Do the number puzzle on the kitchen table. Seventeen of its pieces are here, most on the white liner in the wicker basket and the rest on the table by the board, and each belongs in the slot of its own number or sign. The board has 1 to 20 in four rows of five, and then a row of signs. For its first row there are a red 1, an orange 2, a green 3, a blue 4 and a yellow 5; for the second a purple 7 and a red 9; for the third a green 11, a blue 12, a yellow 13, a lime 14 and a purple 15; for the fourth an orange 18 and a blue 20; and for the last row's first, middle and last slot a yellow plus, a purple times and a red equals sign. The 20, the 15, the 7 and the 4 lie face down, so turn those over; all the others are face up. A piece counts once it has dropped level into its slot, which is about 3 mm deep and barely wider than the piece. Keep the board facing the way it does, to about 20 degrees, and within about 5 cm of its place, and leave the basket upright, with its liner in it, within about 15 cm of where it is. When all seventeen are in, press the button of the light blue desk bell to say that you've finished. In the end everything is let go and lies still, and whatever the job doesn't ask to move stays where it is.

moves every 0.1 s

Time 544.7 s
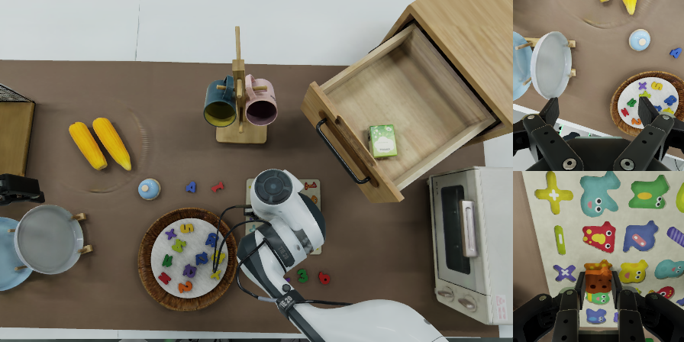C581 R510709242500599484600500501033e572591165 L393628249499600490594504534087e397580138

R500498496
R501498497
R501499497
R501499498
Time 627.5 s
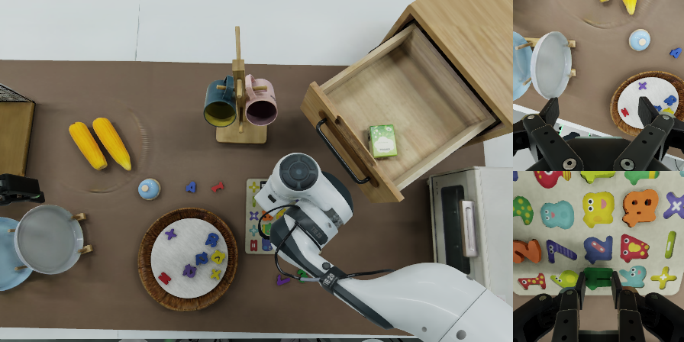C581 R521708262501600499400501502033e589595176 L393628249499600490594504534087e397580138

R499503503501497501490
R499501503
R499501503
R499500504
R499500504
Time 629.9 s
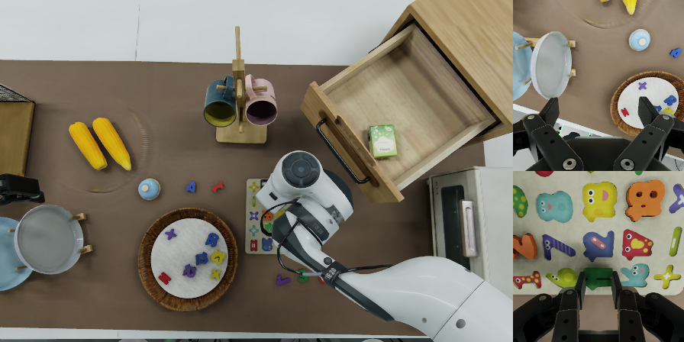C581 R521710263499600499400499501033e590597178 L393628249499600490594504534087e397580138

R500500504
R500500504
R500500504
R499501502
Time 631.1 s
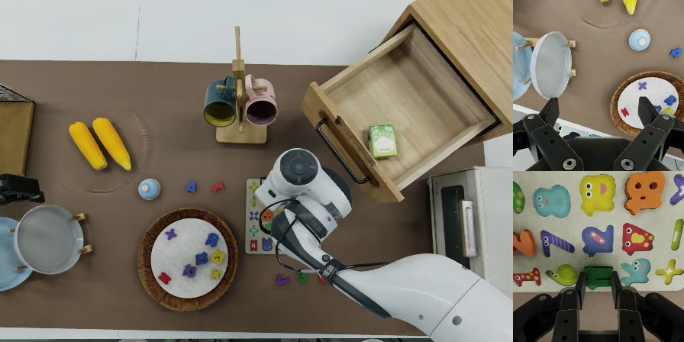C581 R521710265500600500400500503033e589598178 L393628249499600490594504534087e397580138

R500501500500500500508
R500501500500500500508
hold
hold
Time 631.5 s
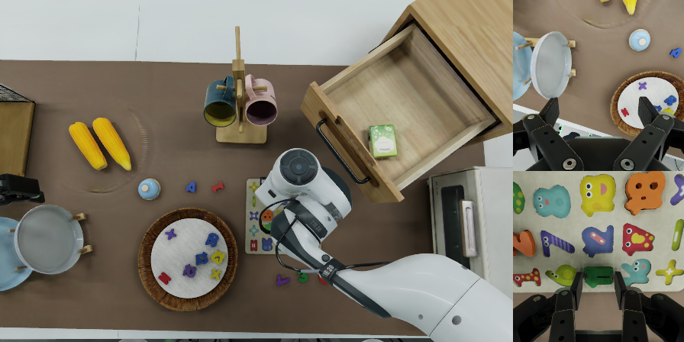C581 R521711265500600500400500503040e589598178 L393628249499600490594504534087e397580138

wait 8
R500497500
R500495500
R500492500
R500490499
R500490497
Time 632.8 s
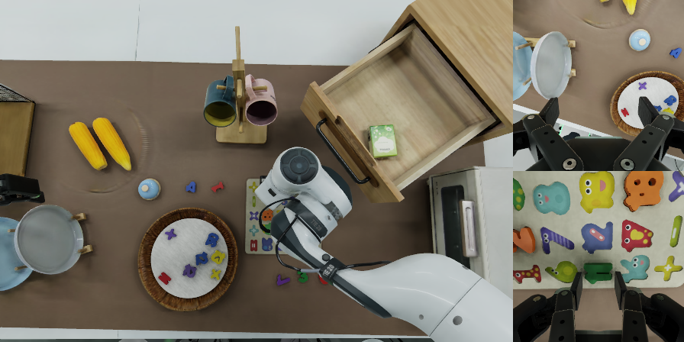C581 R521710266500600500400500503040e589598178 L393628249499600490594504534087e397580138

R501489496
R501490494
R501491493
R502493493500500500460
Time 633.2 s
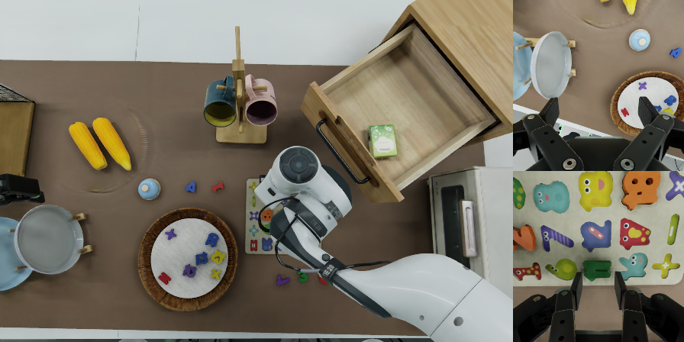C581 R520709266500600500400500503039e589598178 L393628249499600490594504534087e397580138

R502494493500500500460
R502496492500500500462
R502497492500500500479
R503499492500500500495
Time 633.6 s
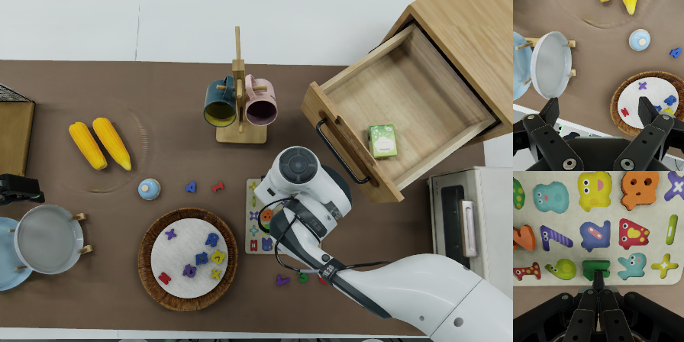C581 R520709266500600500400500503000e589598178 L393628249499600490594504534087e397580138

R503501492
R503502493
R503503493
R503503494
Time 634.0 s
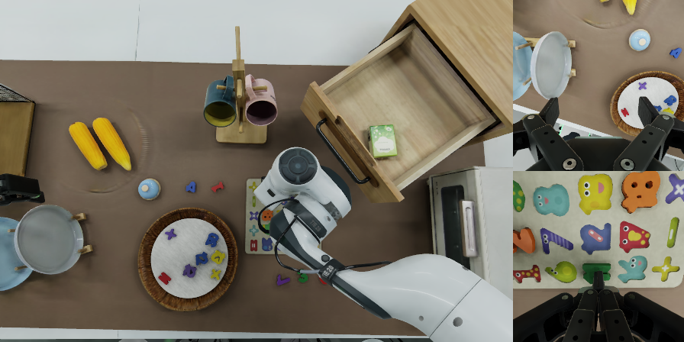C581 R520709265500600500400500503000e589598178 L393628249499600490594504534087e397580138

R503503495
R502503496
R502504497
R502503497
R502503497
R502503498
R502502498
R502502498
R502502498
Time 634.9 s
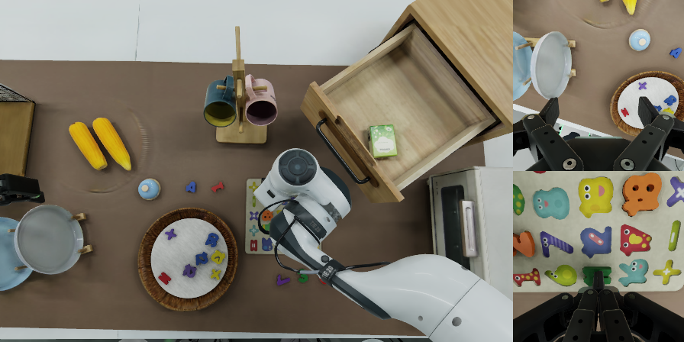C581 R520710264501600500400501503000e589597178 L393628249499600490594504534087e397580138

R502502498
R502502498
R502502498
R502502498
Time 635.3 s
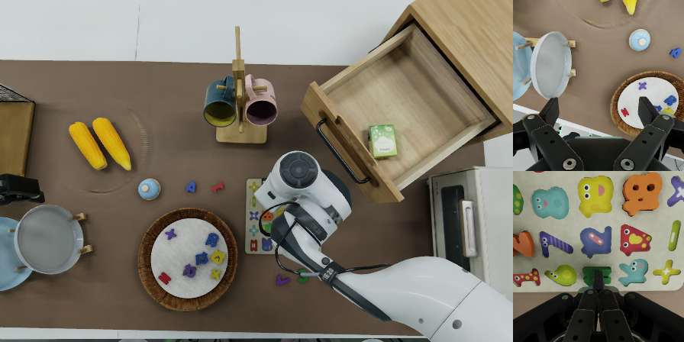C581 R520710264500600501400500503000e589597177 L393628249499600490594504534087e397580138

R502502498
R502502498
R502502498
R502502498
R502502498
R500494498499501500530
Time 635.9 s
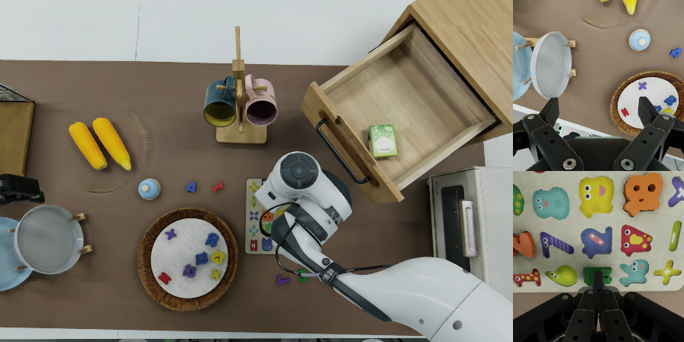C581 R521710264500600501400500503001e589597177 L393628249499600490594504534087e397580138

R499486498499502500530
R488480498498521501528
R476475497497540502515
R467473498497553503500
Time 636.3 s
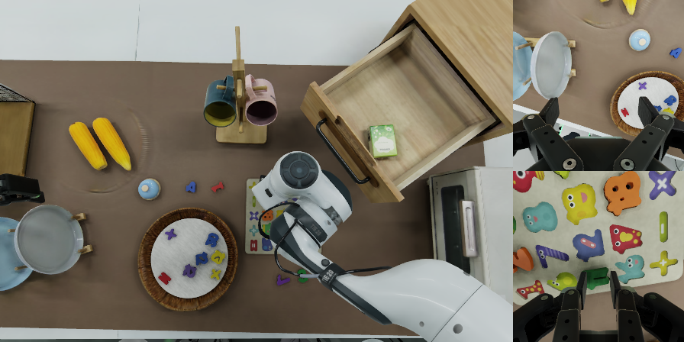C581 R519709263499600500404499527030e588596177 L393628249499600490594504534087e397580138

R462474500496559503500
R463476501496562503500
R465479503495563503500
R468481503494563503500
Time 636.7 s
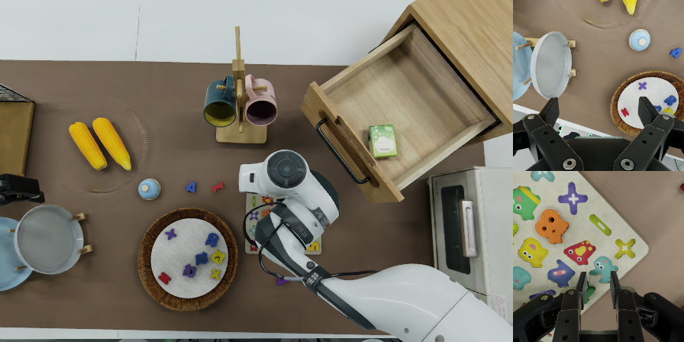C581 R510706263495600499439498580030e583596176 L393628249499600490594504534087e397580138

R469483503494563502500
R469484503493563502500
R468484502492563502500
R468484502491563502500
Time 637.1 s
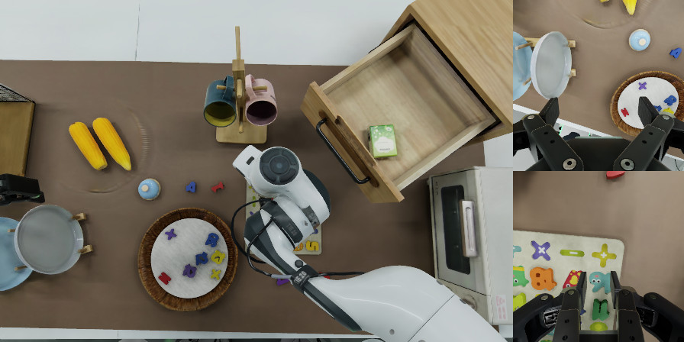C581 R504704263492600497502503600030e578597175 L393628249499600490594504534087e397580138

R468485502491563502500
R468486502490563501500
R467488502490563501500
R467488501489562501500
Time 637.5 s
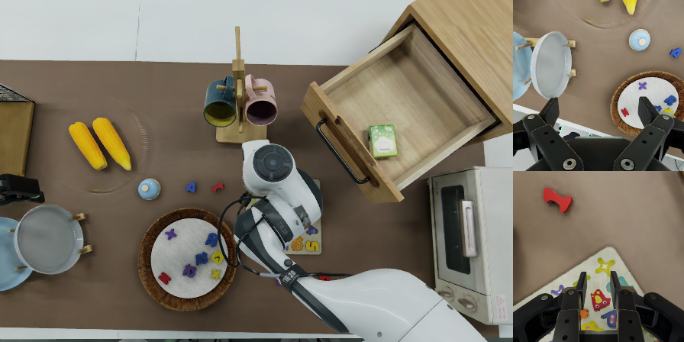C581 R499703262489599496557510582030e574597174 L393628249499600490594504534087e397580138

R466490501488562501500
R465490501487562501500
R464491502487562501500
R463492502486561500500
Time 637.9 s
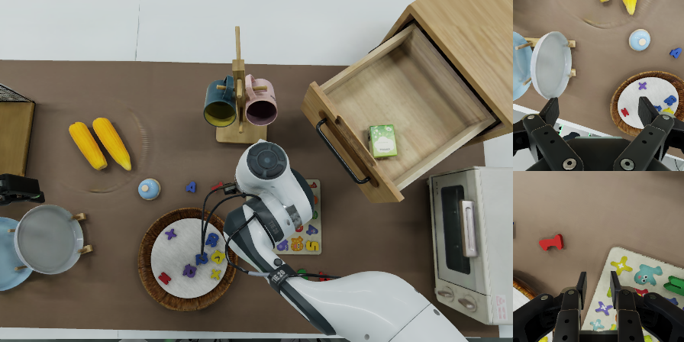C581 R493701262485599495595516527030e570598173 L393628249499600490594504534087e397580138

R462493501485561500500
R461493500484561500500
R459493500484561499500
R457493500484560499500
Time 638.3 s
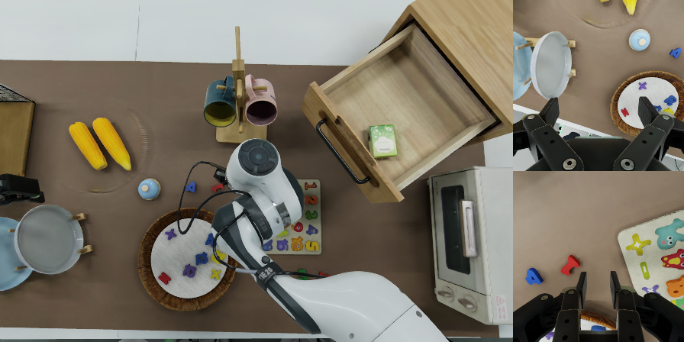C581 R485700262481598493588514454030e565600173 L393628249499600490594504534087e397580138

R455492499483559499500
R456493499485550499500
R458493499486541499500
R464495499489528500500
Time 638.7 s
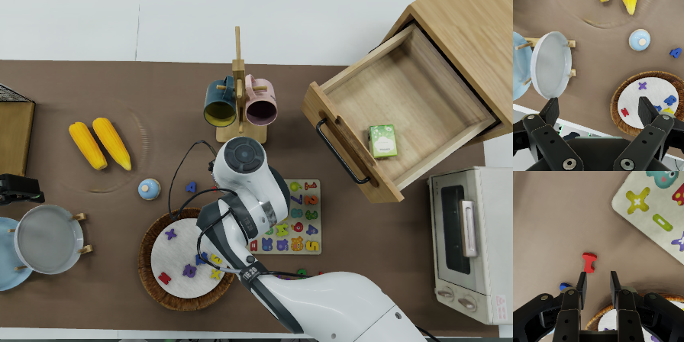C581 R477698262478597492552505415030e560603174 L393628249499600490594504534087e397580138

R469495499492519500500
R476496499494510501500
R480496498496504501500
R483496498496501501500
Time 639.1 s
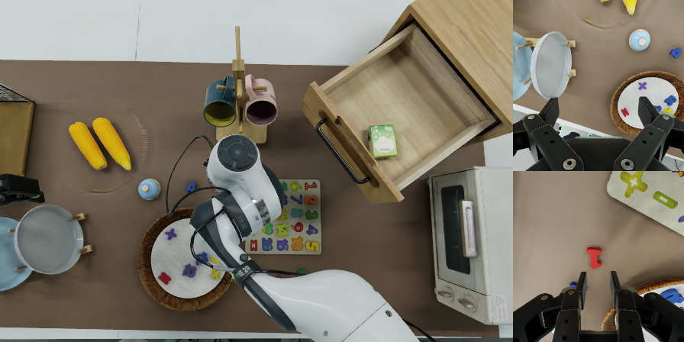C581 R474698263477597492540502408030e558605174 L393628249499600490594504534087e397580138

R484496497497499501500
R484496497497499501500
R484497496497498501500
R485496498
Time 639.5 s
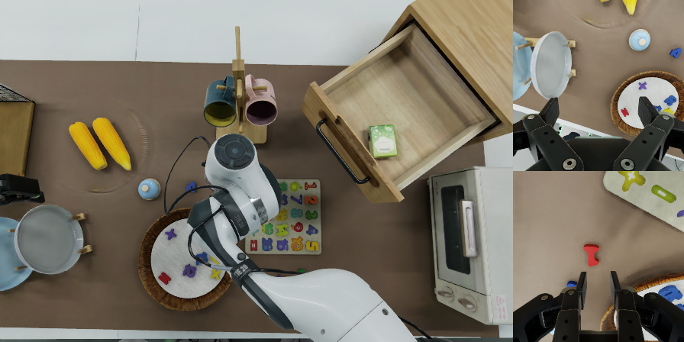C581 R472699261477597490541500409030e557606175 L393628249499600490594504534087e397580138

R488494502
R492493504
R497493505
R500495503
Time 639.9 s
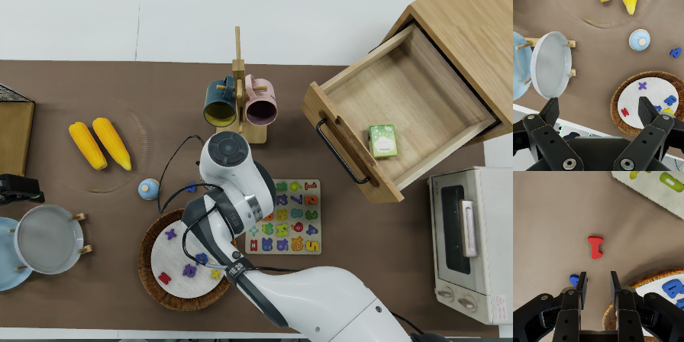C581 R469698262477597489541500409030e556608176 L393628249499600490594504534087e397580138

R501498501
hold
R501501499
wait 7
R501508499
R501515499
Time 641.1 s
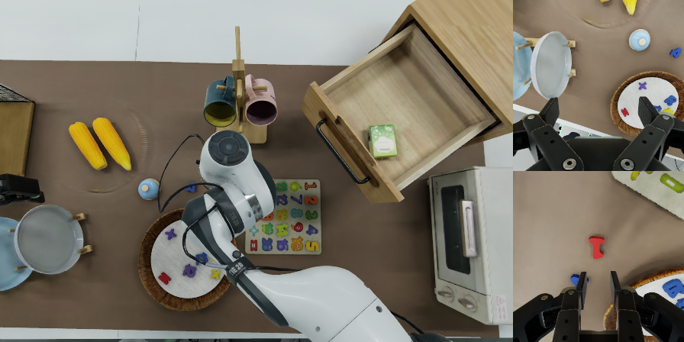C581 R469698262477597489541500409030e556608176 L393628249499600490594504534087e397580138

R501522500
R500527501
R498525502
R498521503
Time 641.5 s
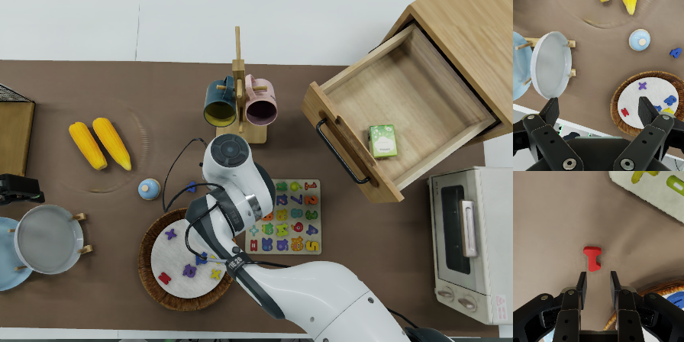C581 R470705261478597488541498409030e555610177 L393628249499600490594504534087e397580138

R497515503
R497511503
R497508502
R497508502
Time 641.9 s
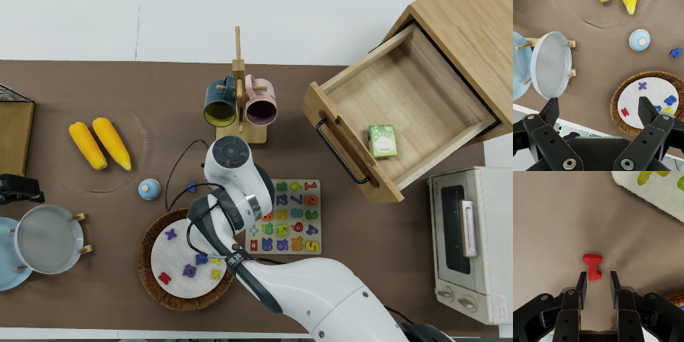C581 R470709262478597488541498409030e555611178 L393628249499600490594504534087e397580138

R497507502
R497507502
R496506502
R496506502
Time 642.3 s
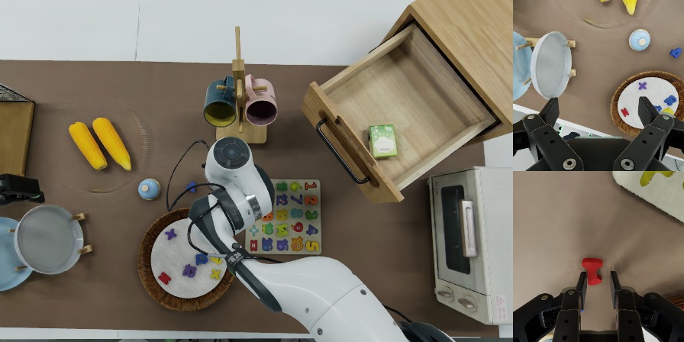C581 R471711262478597488541498409030e555612178 L393628249499600490594504534087e397580138

R496504502
R496503502
R496501502
R496501502
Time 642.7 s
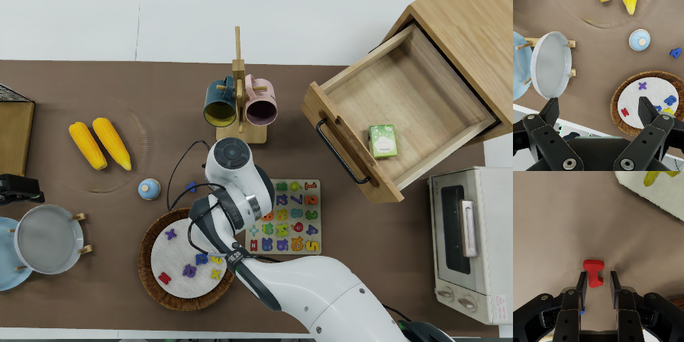C581 R470712262477597488541499409030e554612178 L393628249499600490594504534087e397580138

R497500501
hold
hold
hold
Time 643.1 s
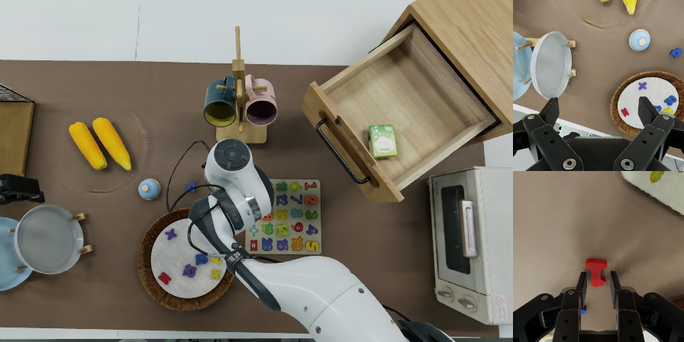C581 R469712262476597489541500409030e554612178 L393628249499600490594504534087e397580138

hold
hold
R501499499500500500470
R501499499500500500470
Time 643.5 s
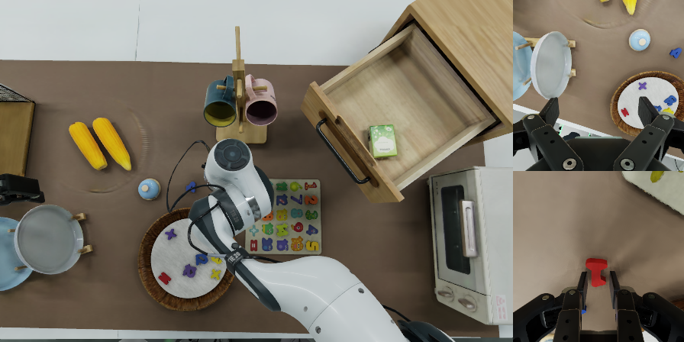C581 R469712262476597489541500409029e554612178 L393628249499600490594504534087e397580138

R501499499500500500472
R501499499500500500484
R501499499500500500484
R501499499500500500484
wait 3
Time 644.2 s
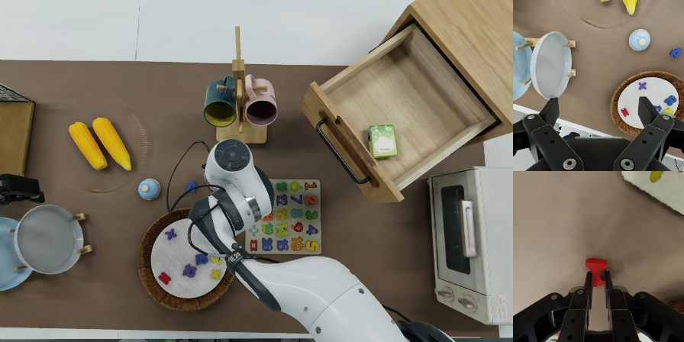C581 R469712262476597489541500409016e555612178 L393628249499600490594504534087e397580138

hold
hold
hold
R500491500
R500484500
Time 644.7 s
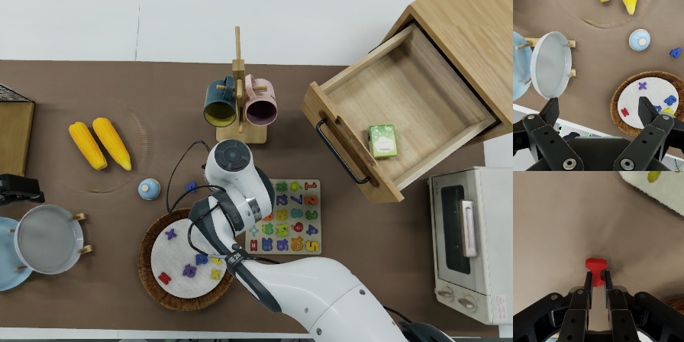C581 R469711262476597490541501409016e555611178 L393628249499600490594504534087e397580138

R509469499504487500490
R519457498507474500490
R538460494510459499490
R555467492512449498490
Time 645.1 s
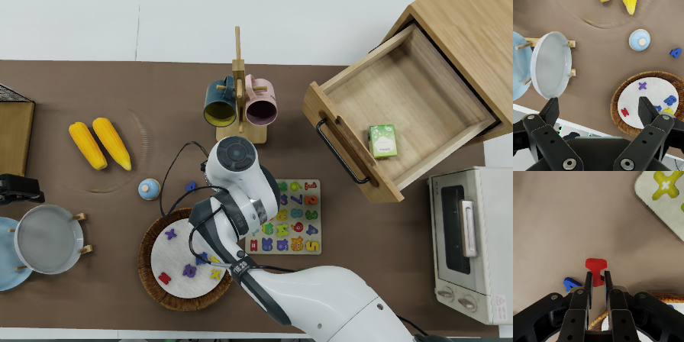C581 R473700263476597492564510424016e558606175 L393628249499600490594504534087e397580138

R563480491513443497490
R565490490514440496490
R562495489514438496490
R558497490514438496490
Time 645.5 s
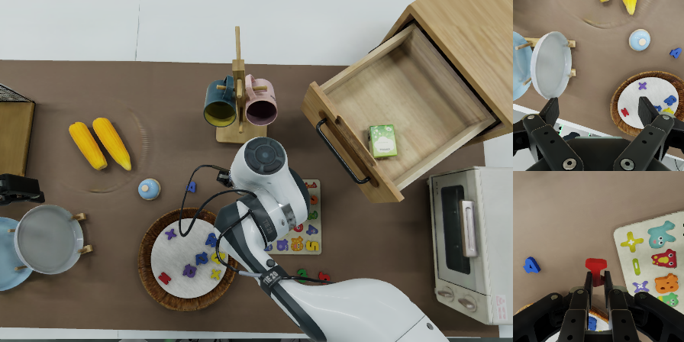C581 R490696260481598492596517477016e567597171 L393628249499600490594504534087e397580138

R554498492514437497490
R552498494513437497490
R552498496513437496490
R552498497513437496490
